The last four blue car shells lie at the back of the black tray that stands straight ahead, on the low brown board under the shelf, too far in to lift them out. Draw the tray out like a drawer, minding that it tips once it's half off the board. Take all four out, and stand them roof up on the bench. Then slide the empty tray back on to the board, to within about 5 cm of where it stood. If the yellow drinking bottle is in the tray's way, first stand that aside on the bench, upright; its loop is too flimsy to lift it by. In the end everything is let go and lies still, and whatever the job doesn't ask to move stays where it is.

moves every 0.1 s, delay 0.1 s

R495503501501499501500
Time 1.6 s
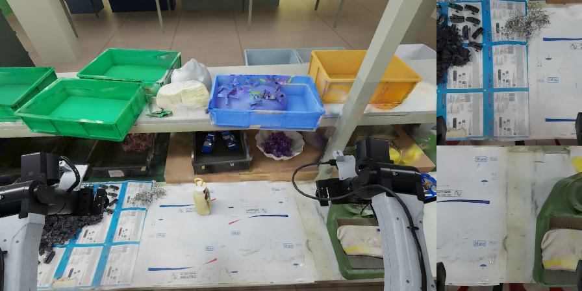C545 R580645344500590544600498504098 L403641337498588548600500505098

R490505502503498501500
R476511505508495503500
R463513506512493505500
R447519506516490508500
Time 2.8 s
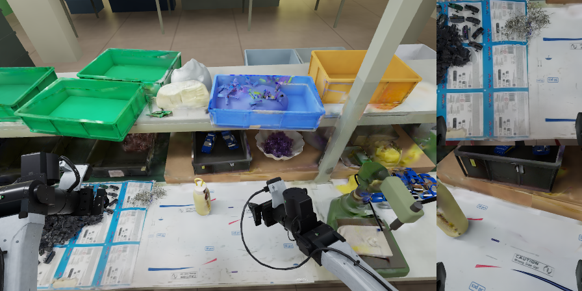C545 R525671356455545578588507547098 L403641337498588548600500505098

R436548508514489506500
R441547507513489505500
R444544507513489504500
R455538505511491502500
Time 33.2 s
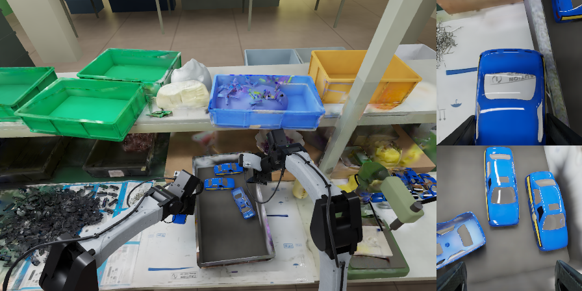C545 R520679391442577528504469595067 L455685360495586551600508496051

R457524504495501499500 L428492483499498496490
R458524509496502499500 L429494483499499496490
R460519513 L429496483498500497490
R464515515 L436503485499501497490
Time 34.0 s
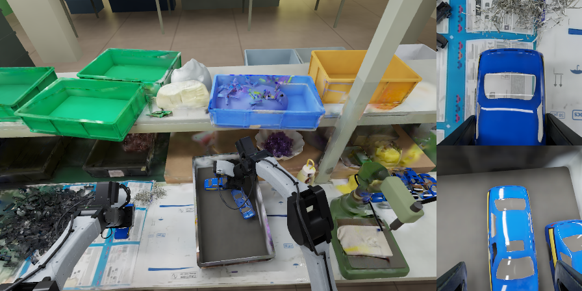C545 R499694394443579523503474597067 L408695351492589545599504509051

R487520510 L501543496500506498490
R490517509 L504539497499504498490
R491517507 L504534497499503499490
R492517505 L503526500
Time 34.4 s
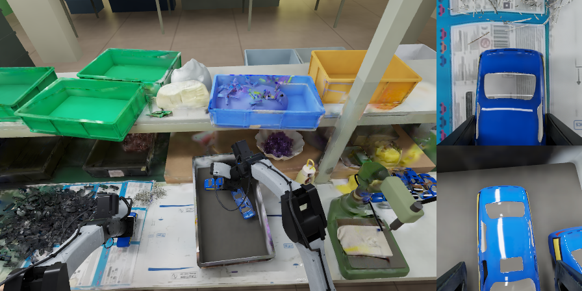C545 R497699396443578525504473596067 L407709350494589545600504505051

R492517503 L503521500
R493515502 L503513500
R494513501 L503508500
R494510500 L502502502
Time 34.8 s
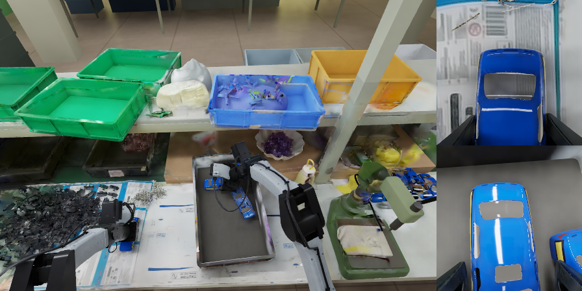C545 R496702397443578525504473596067 L407715349494589544600504505051

R494509500 L502500502
R494509500 L502499502
R494509500 L502499502
R494509500 L503499502
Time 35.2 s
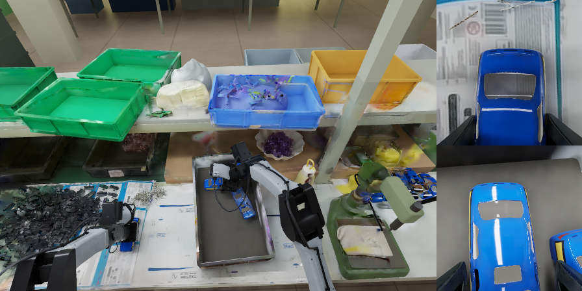C545 R496702397443579525504473596067 L407716349494589544600504505051

R495507500 L503499502
R497501502 L502499501
R499497503 L502499501
R499497503 L502499501
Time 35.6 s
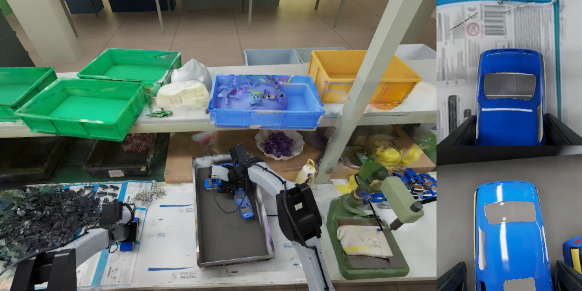C545 R495705396444579523504475597067 L407716349495589545600504505051

R499497502 L502499501
R500498501
hold
hold
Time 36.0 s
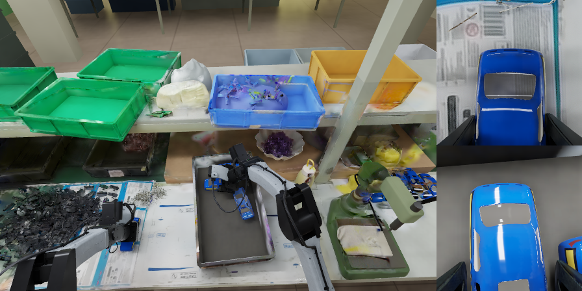C545 R495704397443579524504474596067 L408716349495589545600504504051

hold
R500499500500499501460 L501499501500500499524
R500499500500499501460 L500499501500500499524
R500499500500499500460 L500499501500500500519
R500499500500499501460
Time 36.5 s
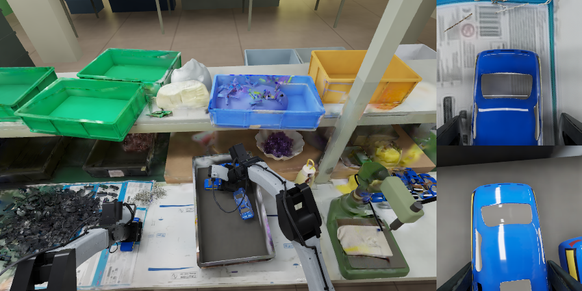C545 R495704397443579524504474596053 L408716350497589545600502504073

R500499500500500501460 L498499500
L497499500
R500494499 L497495500
R500489497 L498490501
R500475494 L498476502
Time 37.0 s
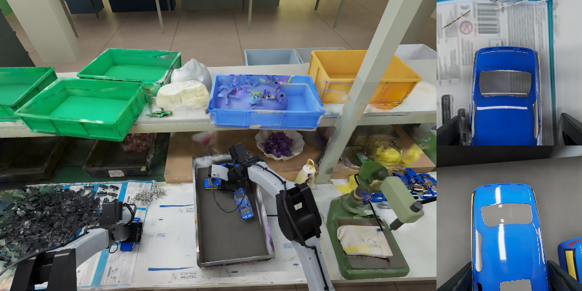C545 R495704397443579524504474597053 L409716348497590542600502503073

R501460491 L498461507503499501500
R510443482502505502490 L504443513507502501500
R519428475504510504490 L509434517509504501500
R533423464503517504490 L520430521510509501500
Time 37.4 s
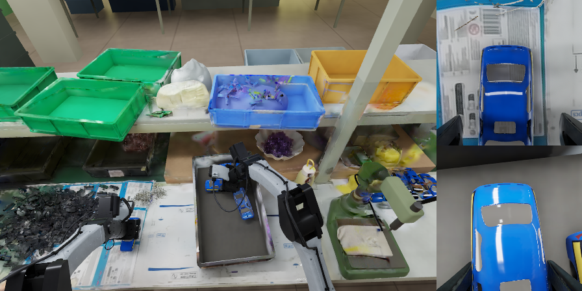C545 R497697392445580522507478597053 L409704348497591542600502503073

R544432460502522504490 L530430524511512502500
R549459463498529503490 L540441527513518502500
R552480470496535503490 L546452527515523502500
R555497474494539503490 L553467526514527502500
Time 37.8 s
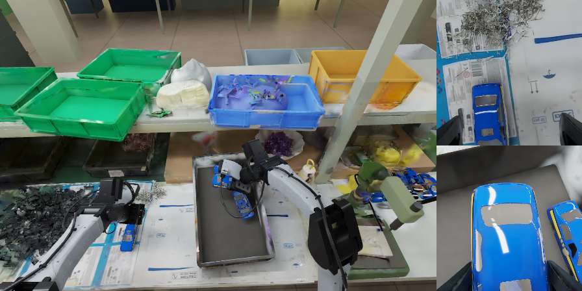C545 R507679380446577534525476594053 L419687356503587550599503489073

R558504474493541503490 L561475529515530502500
R561504475493543504490 L565483530515532502500
R561503476495543504490 L565491528513533503500
R561503476496543504490 L564492526513533503500
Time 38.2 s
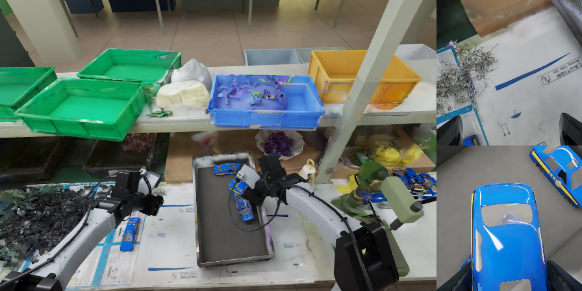C545 R523681371459578546558483580053 L437680366518578561592509461073

R561504475496543504490 L565490526514533503500
R562505475496544504490 L566489526514534502500
R562506475496544504490 L567489526514534502500
R559510475496543504490 L565492525514534502500
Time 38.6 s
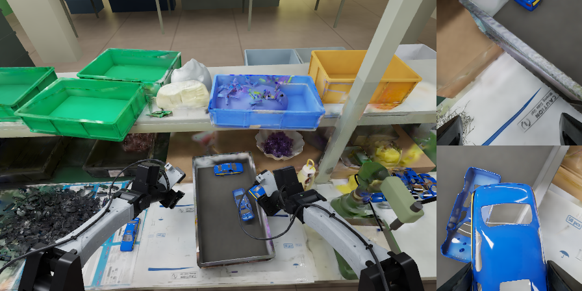C545 R541682363478580556588491547053 L459679378539569561571520433073

R556515475496543503490 L563494523514533502500
R548524478496537502490 L559499523512527502500
R544530479497532502490 L556503523510521501500
R535540484499522501490 L551508522507515500500
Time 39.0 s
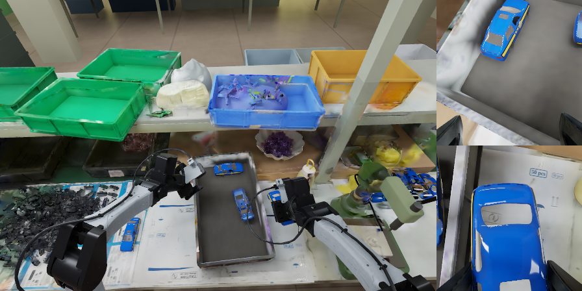C545 R552687357493582557598496518053 L475680386552564556552528420073

R527546487501514499490 L545512521505511500500
R519548489500508498490 L539512520504508500500
R514549489498506497490 L536511519504507500500
R512546490497505497490 L531508516504506499500
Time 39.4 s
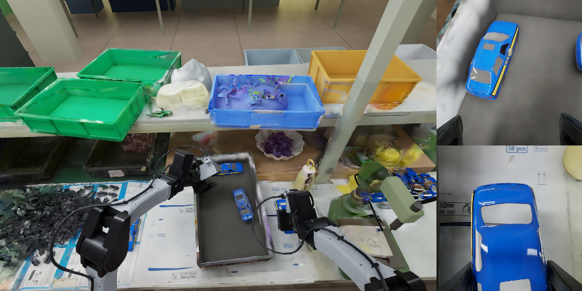C545 R558700356498581559600498506053 L488686394557563553543532416073

R511541489496504497490 L528506514503505499500
R511533489497504497490 L523505511503504499500
R511528490498504497490 L521503509502504499500
R511521491498504497490 L516502506502503500500
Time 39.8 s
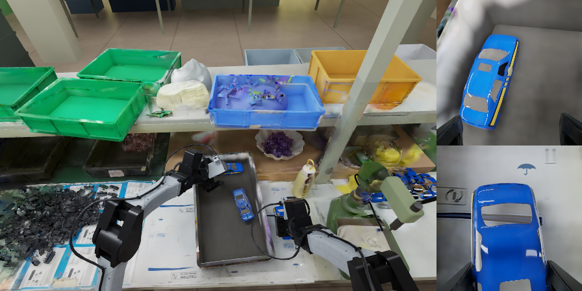C545 R558712355498581558600498506053 L496689399559561552540534415073

R511517490498504497490 L513501504502503500500
R511511491499504498490 L510500501
R511509491499504498490 L508500500
R510507492498504497490 L507500500
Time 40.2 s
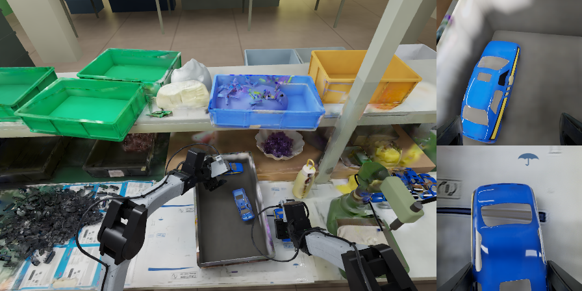C545 R558715355499582558600498505053 L497689400560561552539535415073

R509507492498504497490 L506500500
R509506492499504498490 L506500500
R509505493499504498490 L505501499
R508504493499503498490 L504501499
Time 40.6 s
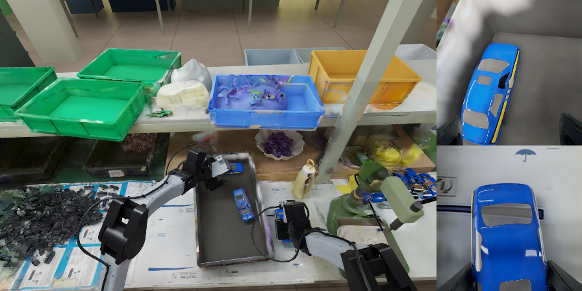C545 R559716354500582557600497504053 L498689400560560552539535415073

R506501497
R504500498
R502499499
R501498500
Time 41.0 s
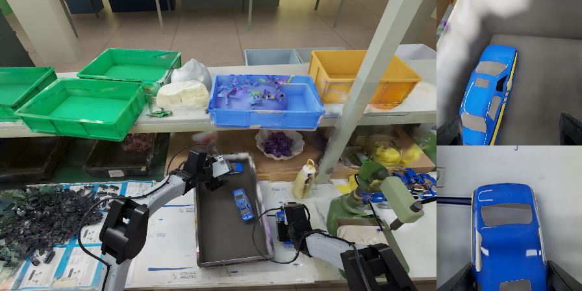C545 R560717353502583556600496502053 L499689400560560552538535415073

hold
hold
hold
hold
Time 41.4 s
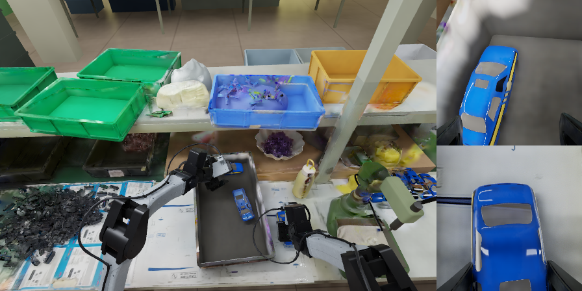C545 R561717353502582557600496502053 L499689400561560552538535415073

hold
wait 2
R500500500500500500515
R500500500500500500515
R500500500500500500512
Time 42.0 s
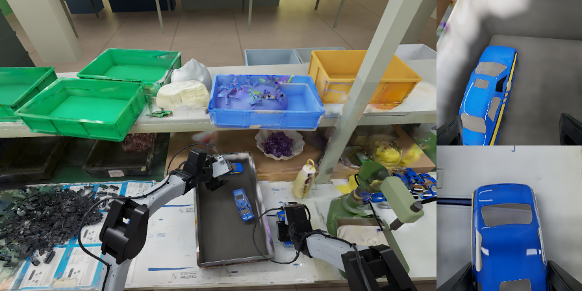C545 R561716353502582557600496502066 L499689400561560552538535414073

hold
hold
hold
R500499500 L503501504
R500497500 L506502508
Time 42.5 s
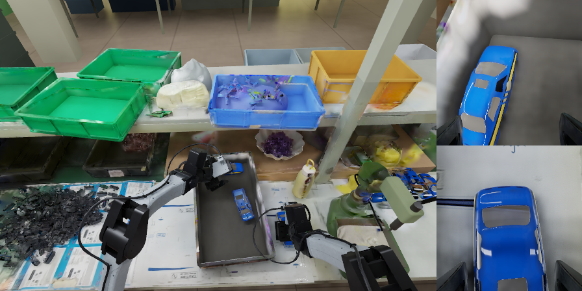C545 R561716353502582557600496502066 L499689400561560552538535414073

R500490500 L512506517
R499484501 L518509523
R498473505 L519513524
R498465510503499500500 L516515522
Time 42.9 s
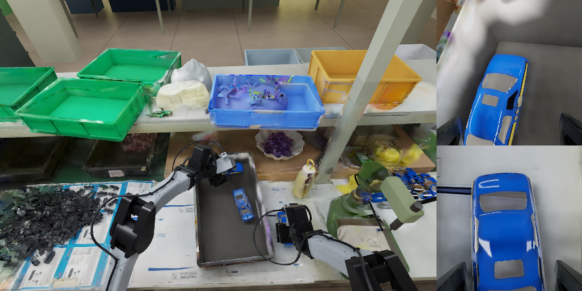C545 R561715350503584554600495502066 L503691407561560551537535414073

R497454513505499501500 L509516515
R497449513505498501500 L504516510
R495444513505498501500 L501512505
R492442513505497501500 L500507505
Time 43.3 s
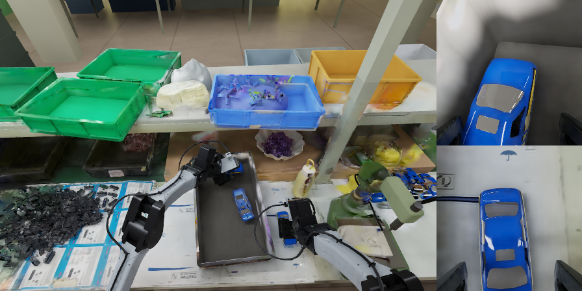C545 R562704350503585553600495502066 L507697411561561551537535414073

R485445513505497501500 L500504501
R479449513504497500500 L500503498499500499500
R469459512503494499500 L500504490498501499500
R464467512503493499500 L500505482496503499500
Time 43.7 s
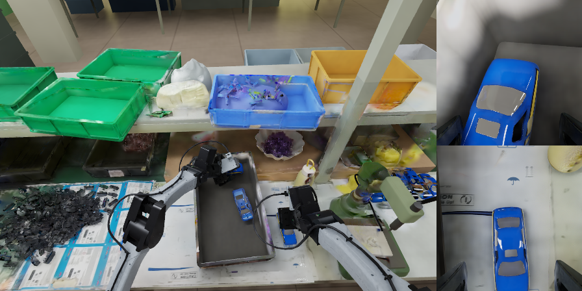C545 R557687352502584555600495505066 L507698411562560551537535414073

R457481512501492498500 L499506475494504499500
R453490511499493498500 L500502469493505499500
R451496510499494498500 L501495473495505499500
R453498510499495498500 L501493478497504499500
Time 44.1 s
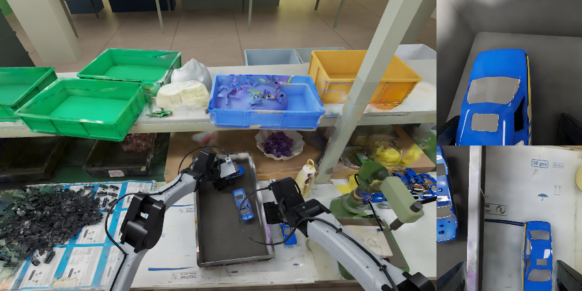C545 R544684354498584554599493515066 L507702406563562546534531411073

R457501509500495498500 L500491487497504498500
R461502509500496498500 L499490493497504499500
R466503508500496499500 L497488501495506498500
R468502508501496499500 L496485510495507497500
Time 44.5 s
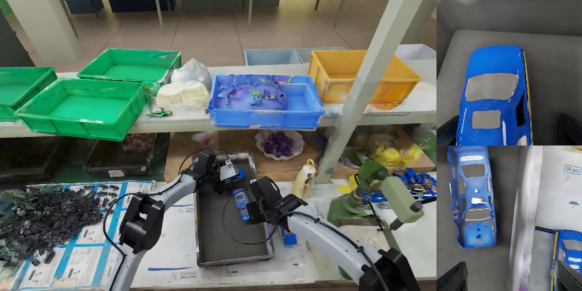C545 R532686355496586552597491521066 L507702402565565539530525408073

R473501507501497499500 L497492512498506497500
R475500507502497500500 L493505511499504498500
R480498508 L494511506
R484497507 L496510503
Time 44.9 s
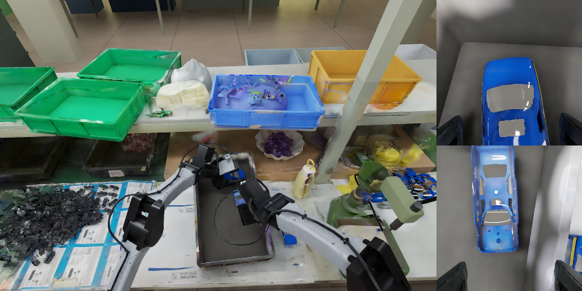C545 R525688355496586550596490525066 L508700405569565533525522406073

R487496507 L496505502
R489495507 L495501503
R489495507 L495500503
R490495507 L495500503
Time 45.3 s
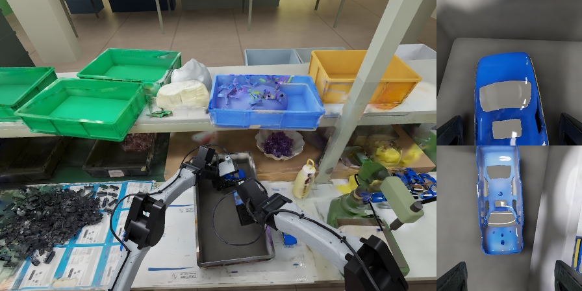C545 R524688355496586551596490525066 L508702405569565532524521405073

R490496506 L495500503
R493497504 L495501503
R496499502 L496501503
R498499502 L498501501
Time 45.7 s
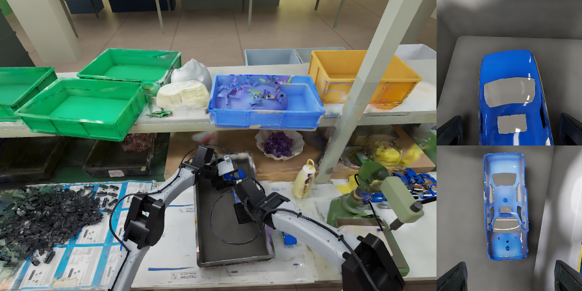C545 R522687356495585552596490525066 L507702405569565532524521405073

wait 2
L501501499
L501502499
L500502499
L500502499
L500502499
L501502499
L500502499
L500502499499500500460
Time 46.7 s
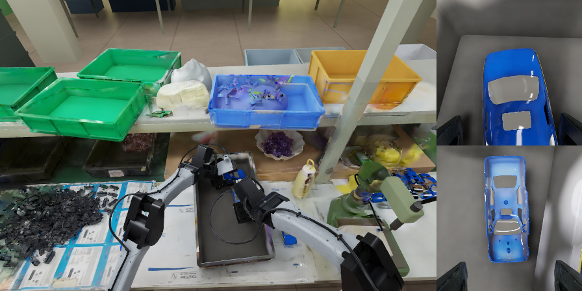C545 R522687357495585552596490525066 L507701406569564533525521405073

L500502499499500500460
L500502499499500500460
L500502499499500500460
L500501499499500500460
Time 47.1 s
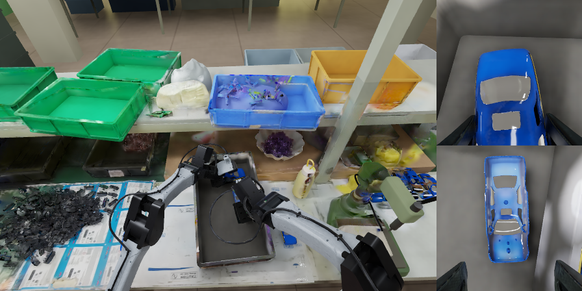C545 R522687357495585552596490525066 L507701406569564532524521405051

L500501499500500500460
L500497497
L500493495
L499480488
L498466482
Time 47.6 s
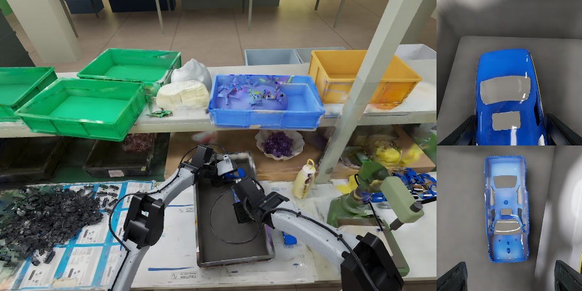C545 R522687357495585552596490525066 L506702405570564532524521405051

L488451470499492499490
L481435461501485498490
L472423456502479496490
L466417456504475495490
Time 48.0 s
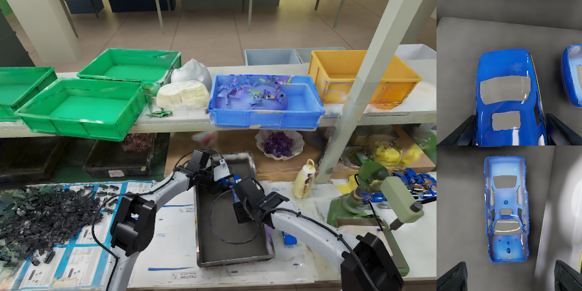C545 R522687357495585552596490525066 L501697393566568532530515406051

L454434460503469494490
L445455463501464494490
L435478467498460495490
L429489470497458495490
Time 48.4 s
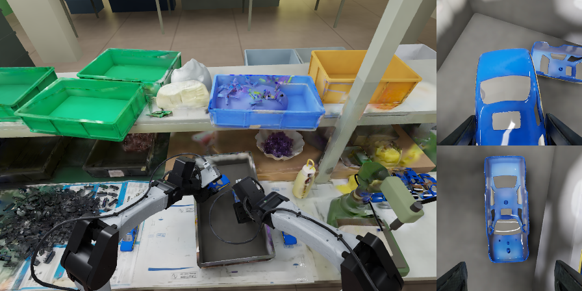C545 R522687357495585552596490525066 L485682375555566551559513420051

R499501502499500499500 L425490474499457495490
R499502504 L423489475500457494490
R498504510496500499500 L419488477501456494490
R498506515493500498500 L418489477502456494490
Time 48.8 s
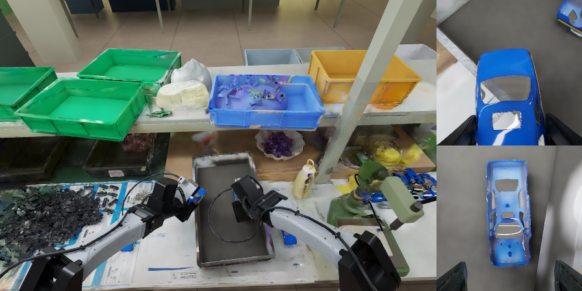C545 R521687358495585552596490525066 L466685363537569562582508443051

R497509522490500498500 L421492476502457494490
R498512527488500498500 L423496475501458495490
R498515528487500499500 L434506479501462496490
R497517526487499499500 L445514483502466496490
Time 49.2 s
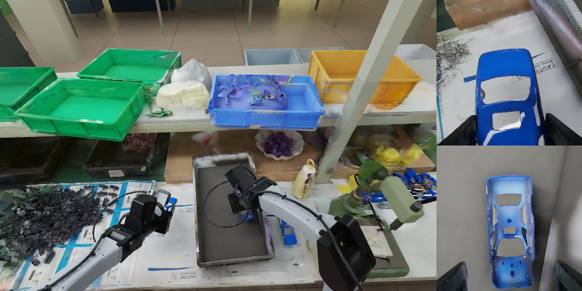C545 R518690368499590543596489525066 L441688352510570570599503483051

R498520520490499500500 L460527489503476498490
R499522515493499500500 L470532494505485499490
R501523508495499500500 L480533498505491500490
R502523506496499501500 L487536498502494501490
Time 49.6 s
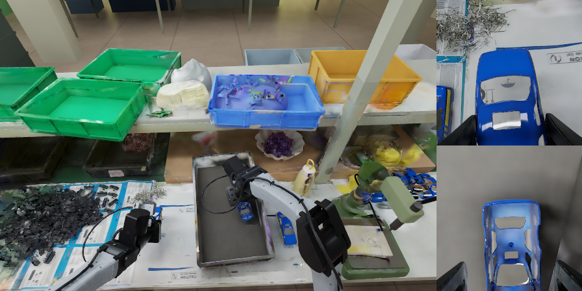C545 R516696373500593536596490526066 L433699349501569572600500499051

R503521504 L491533499501495501490
R505521501497499500500 L491527500501495501490
R507521497496499499500 L491520500501495501490
R509523494495500499500 L492514501502496501490
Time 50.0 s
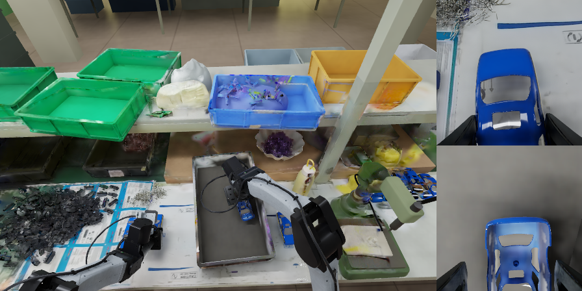C545 R515699377498592538596492526066 L432713348500570572600500500051

R510523492494500498500 L493507502502496501490
R510522492494500498500 L493503502502496501490
R510519492495500498500 L493500501502496501490
R510517492495500498500 L493500500501496502490
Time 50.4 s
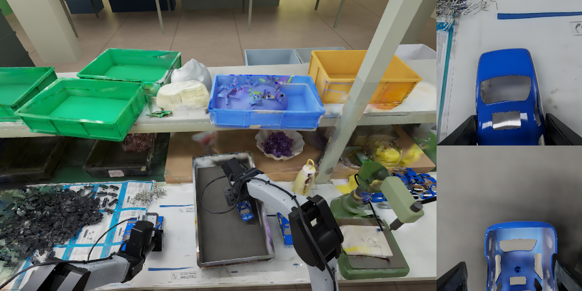C545 R514701377498593538596492526066 L432715349500569573600499500051

R510515492495500498500 L493500499501496502490
R510515492495500498500 L493499499501496502490
R510515492495500498500 L493500499501496502490
R508512493496500499500 L493499499501496502490
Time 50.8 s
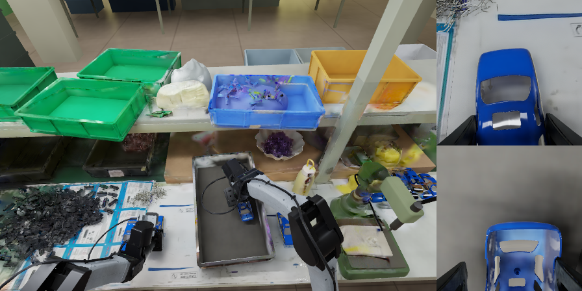C545 R516703376499593536596491526066 L432715349500568573600500501051

R505508495497500500500 L493500499500497501490
R501504497 L495499499
R499502498 L497499499
R499501499 L497499499
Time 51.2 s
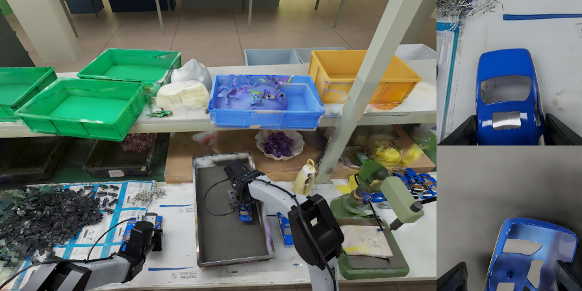C545 R518705376500594534596490526066 L431715349498568573600500503051

R499501499 L498499500
hold
hold
hold
